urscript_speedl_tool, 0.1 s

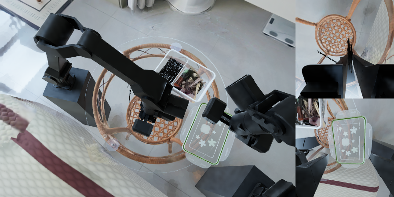R 228 591 119, -11 99 12, 85 16 -50, 86. L 9 711 195, -1 100 1, -37 0 -93, 7. Camera 721, 0 94 33, 100 0 0

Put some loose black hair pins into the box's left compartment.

speedl(in_tool([0.000, 0.000, 0.000, 0.00, 0.00, 0.00]), a=5) # right
rq_move(0) # right
speedl(in_tool([-0.005, -0.018, -0.075, 0.02, -0.01, -0.13]), a=5) # left
rq_move(255) # left
